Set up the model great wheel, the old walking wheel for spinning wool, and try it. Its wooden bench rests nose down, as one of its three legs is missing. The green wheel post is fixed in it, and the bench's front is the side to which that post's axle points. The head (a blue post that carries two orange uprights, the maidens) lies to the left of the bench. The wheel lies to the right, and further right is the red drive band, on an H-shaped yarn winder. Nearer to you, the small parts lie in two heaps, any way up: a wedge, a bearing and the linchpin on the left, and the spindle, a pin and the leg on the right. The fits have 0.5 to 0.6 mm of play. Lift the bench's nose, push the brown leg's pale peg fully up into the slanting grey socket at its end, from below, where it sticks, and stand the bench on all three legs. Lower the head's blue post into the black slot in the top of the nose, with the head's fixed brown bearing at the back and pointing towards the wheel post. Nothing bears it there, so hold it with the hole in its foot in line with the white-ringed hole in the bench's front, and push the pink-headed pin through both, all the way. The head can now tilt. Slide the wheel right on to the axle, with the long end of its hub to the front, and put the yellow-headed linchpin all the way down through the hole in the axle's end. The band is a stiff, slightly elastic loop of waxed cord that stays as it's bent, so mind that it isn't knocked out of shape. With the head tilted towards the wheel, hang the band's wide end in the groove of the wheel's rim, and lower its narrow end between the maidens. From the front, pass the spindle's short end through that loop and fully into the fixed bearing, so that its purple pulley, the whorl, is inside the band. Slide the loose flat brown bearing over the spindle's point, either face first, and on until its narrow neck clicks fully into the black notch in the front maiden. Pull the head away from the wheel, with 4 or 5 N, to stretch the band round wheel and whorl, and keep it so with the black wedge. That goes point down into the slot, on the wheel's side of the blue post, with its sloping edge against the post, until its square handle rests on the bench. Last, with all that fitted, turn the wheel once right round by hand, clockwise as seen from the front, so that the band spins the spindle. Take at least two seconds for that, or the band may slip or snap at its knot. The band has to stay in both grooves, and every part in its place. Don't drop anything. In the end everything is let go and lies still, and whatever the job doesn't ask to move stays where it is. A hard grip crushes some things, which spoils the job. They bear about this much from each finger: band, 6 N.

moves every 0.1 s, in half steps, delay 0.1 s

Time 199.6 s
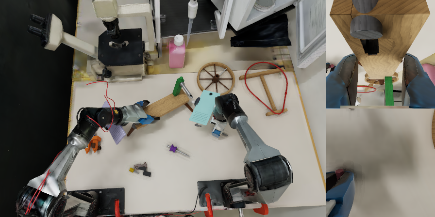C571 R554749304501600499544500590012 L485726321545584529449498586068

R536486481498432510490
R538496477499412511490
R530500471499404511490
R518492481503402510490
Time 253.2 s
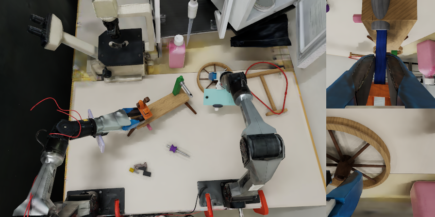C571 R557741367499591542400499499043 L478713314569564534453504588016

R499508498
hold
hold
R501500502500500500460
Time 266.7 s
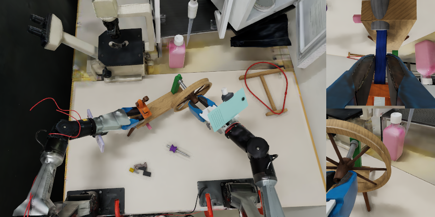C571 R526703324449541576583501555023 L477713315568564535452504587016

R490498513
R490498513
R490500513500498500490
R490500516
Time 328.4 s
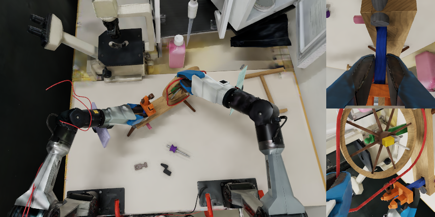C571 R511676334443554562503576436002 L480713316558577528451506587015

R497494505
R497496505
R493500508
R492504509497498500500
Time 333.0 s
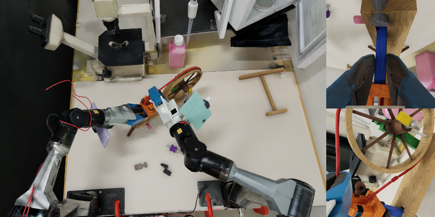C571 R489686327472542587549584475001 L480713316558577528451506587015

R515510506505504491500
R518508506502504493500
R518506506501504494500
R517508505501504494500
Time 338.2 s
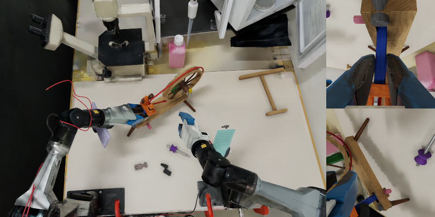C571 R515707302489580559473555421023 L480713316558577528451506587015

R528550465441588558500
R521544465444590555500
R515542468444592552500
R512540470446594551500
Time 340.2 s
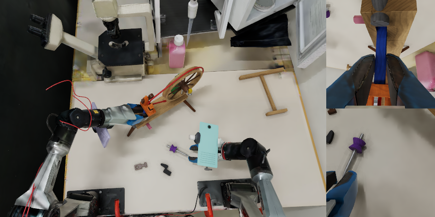C571 R523740277438577513523502597023 L480713316558577528451506587015

R491506502481536515500
R498500510497514505500
R500500510500508503500
R500500510498506501500
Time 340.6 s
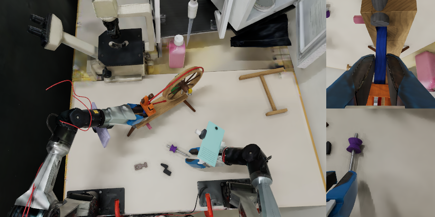C571 R521741276435574517542516589023 L480713316558577528451506587015

R501500507
R501498507
R499498506
R500500503
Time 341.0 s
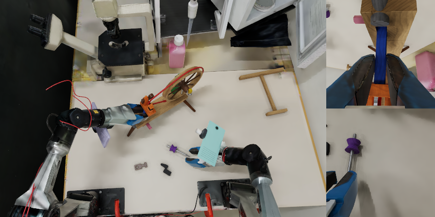C571 R522741276435574518543516589023 L480713316558577528451506587015

hold
hold
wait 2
R488506507501502502500
R479512512
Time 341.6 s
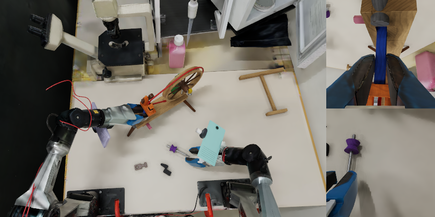C571 R521741277435574519544516588023 L480713316558577528451506587015

R474516513501504502500
R483514504
R486514498
R486514496
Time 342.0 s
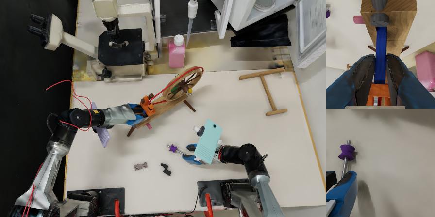C571 R519742280435573522546514588023 L480713316558577528451506587015

R485516497
R488514494
R489516496
R488516494
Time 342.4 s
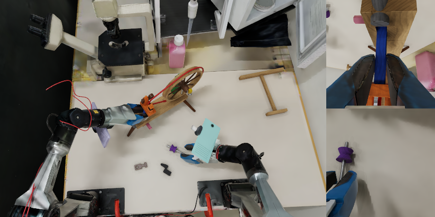C571 R517744281435573522546515587023 L480713316558577528451506587015

R488516494
R492512493
R495510491
R497508490
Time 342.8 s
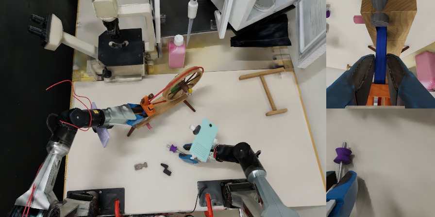C571 R515745281435573522547517587023 L480713316558577528451506587015

R498508488
R498506488
R498506488
R498506491
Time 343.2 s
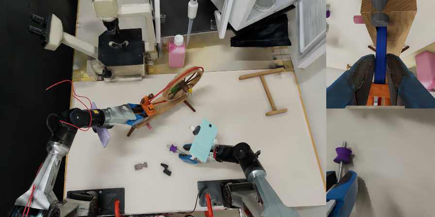C571 R515746281435573521547517587023 L480713316558577528451506587015

R499504496
hold
hold
hold
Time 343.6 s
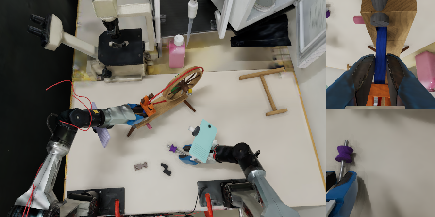C571 R515747280435573520546517587023 L480713316558577528451506587015

R500500500501500502477
R500500500501500502477
R500500500500500500490
R500498500500500500495
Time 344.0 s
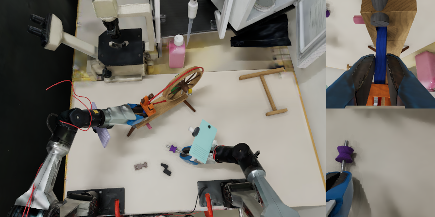C571 R515747280435573520545516588006 L480713316558577528451506587015

R500498500500502500495
R501498502500500500495
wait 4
R499472506500502500495
R499446511
R489410532499510496495
R481388546498516494495
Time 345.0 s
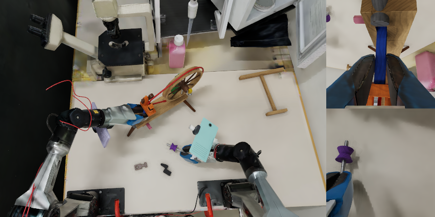C571 R515742281435573521547516587006 L480713316558577528451506587015

R474372544498526494495
R473364534499534496495
R475360520500542500495
R477358516502548506495
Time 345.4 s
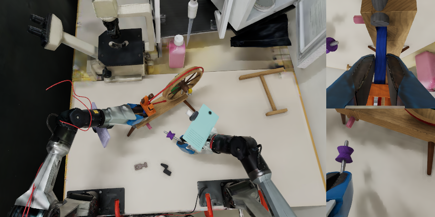C571 R511721289442576529559514580006 L480713316558577528451506587015

R471364534500558513495
R464370552498564517495
R462406564500552516495
R460444568500536510495
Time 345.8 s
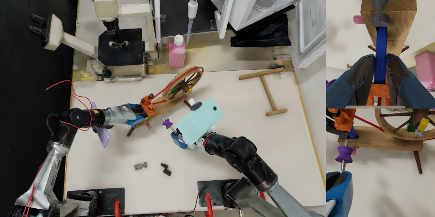C571 R506702292449574544577516562006 L480713316558577528451506587015

R472476545501516504495
R482486525503506503495
R488486510
R489484506
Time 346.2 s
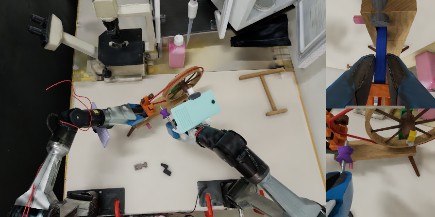C571 R503697300455574550585519548006 L480713316558577528451506587015

R489484506
R489484506
R491486508
R492490506
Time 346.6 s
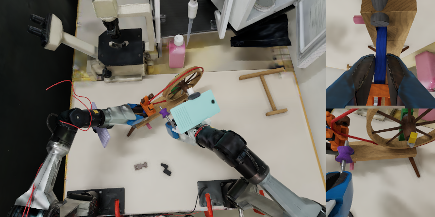C571 R502697300455573551585519549006 L480713316558577528451506587015

R495494504
hold
hold
hold
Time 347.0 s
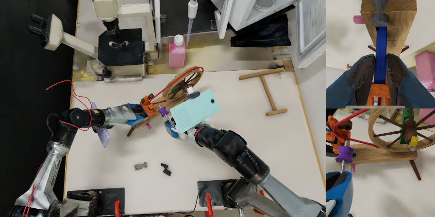C571 R501696301454572551585519549006 L480713316558577528451506587015

R495500507
R490500513
R487500518
R484500518
R489500512
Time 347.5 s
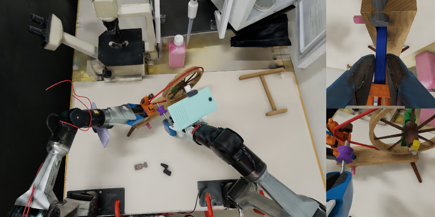C571 R499696303454572551585519549006 L480713316558577528451506587015

R492500512
R492500512
R492500512499498498495
R493500513
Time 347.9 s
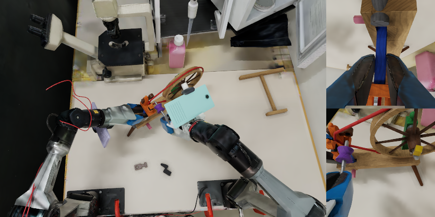C571 R498696305454572551585519549006 L480713316558577528451506587015

R493500513
R493502511
R495502507
hold
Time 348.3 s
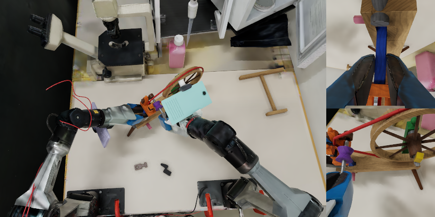C571 R496696307454573551585518550006 L480713316558577528451506587015

hold
hold
hold
R501502504
R498502510
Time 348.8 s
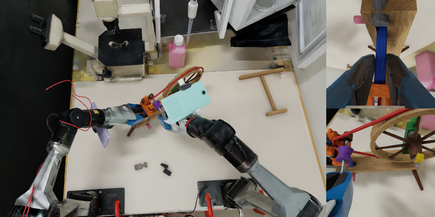C571 R496696307454573551585518550006 L480713316558577528451506587015

R494500512
R490500513
R493498511
R496500508
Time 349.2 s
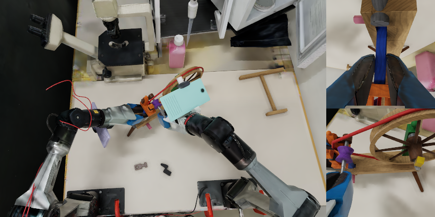C571 R495696309454573551585519550006 L480713316558577528451506587015

hold
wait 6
R498500504
R495500509
R494500512
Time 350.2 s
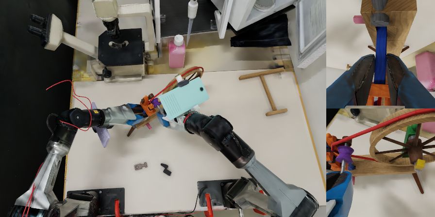C571 R494696310454573551585519550006 L480713316558577528451506587015

R493500513
R493500513501502502495
R494498512
R496498508
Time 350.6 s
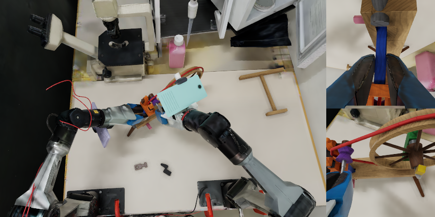C571 R493696312454573551585519550006 L480713316558577528451506587015

R498498504
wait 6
R500498503
R501498502
R501498502500500500514
R501498502500500500513
R501500502500500500509
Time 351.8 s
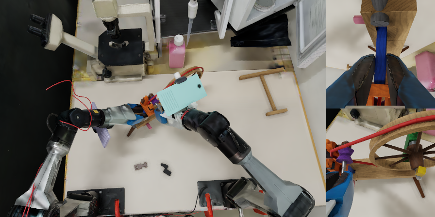C571 R492695313454572551585519550013 L480713316558577528451506587015

R505504493
R507506492
R507506492
R505506493
R504506492
R505506493
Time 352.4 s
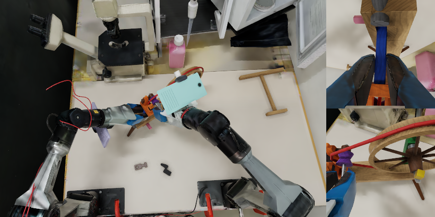C571 R493695314454572552585519549018 L480713316558577528451506587015

R503504495
R502502496
hold
hold
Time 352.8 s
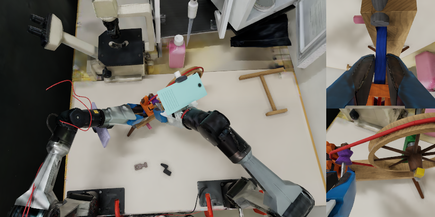C571 R493695313454572551585519549018 L480713316558577528451506587015

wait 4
R511480488
R522458477
R520448464503494497500
R513442459506486495500
R481474438515456478512
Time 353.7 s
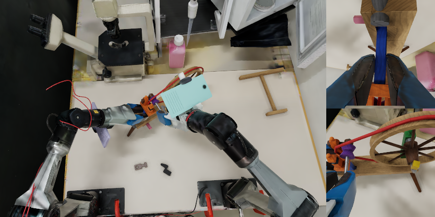C571 R496691309454573550585518550018 L480713316558577528451506587015

R455508418524430463512
R444538411531412449515
R448552419536408446510
R456564433537408444514
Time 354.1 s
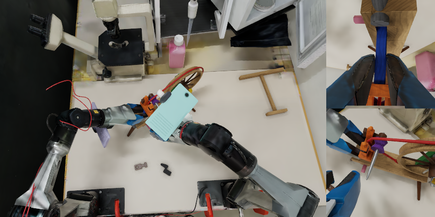C571 R490691295450577540560497580036 L480713316558577528451506587015

R462570440539408443510
R469578448538408442514
R474584452539408440510
R477586459539408440515
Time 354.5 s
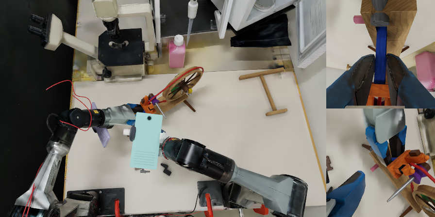C571 R483701284455584530507470595054 L480713316558577528451506587015

R478586463541408439510
R481584469542406441508
R482584471541406442500
R480582475541406442500
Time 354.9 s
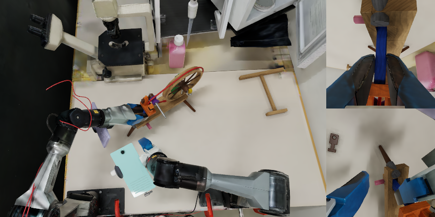C571 R479713277466590527455459579068 L480713316558577528451506587015

R477582475539404443500
R474580474539404443500
R470578473537402444500
R464574468536402446500
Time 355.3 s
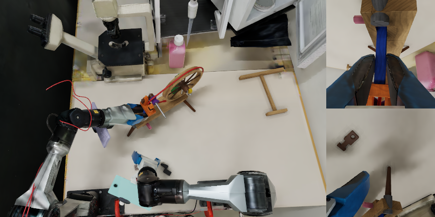C571 R476727271480593530411470535070 L480713316558577528451506587015

R458574464534400447500
R468548477524430466500
R480522491515462483500
R487504500509486495500
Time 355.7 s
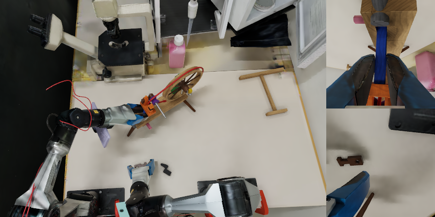C571 R471739264489593536402497480070 L480713316558577528451506587015

R492500506506494498500
R495500507504496499500
R494500505
R495500504
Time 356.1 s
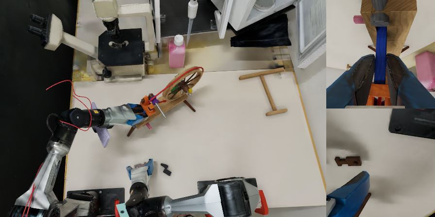C571 R470740264489592537403498478070 L480713316558577528451506587015

R497500503
R497500500
hold
hold
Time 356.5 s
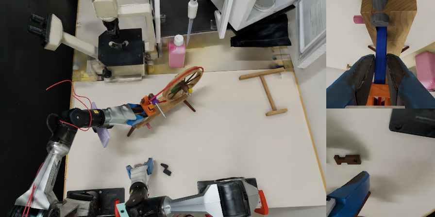C571 R470740265489592538403498477070 L480713316558577528451506587015

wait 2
R499514496502498499500
R501526494503496500500
R501532494
R503524497
R501518502500500500500
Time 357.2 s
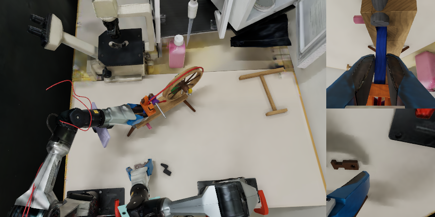C571 R469743264488591539404499473070 L480713316558577528451506587015

R503516503
R504518505
R504514505
R503514507
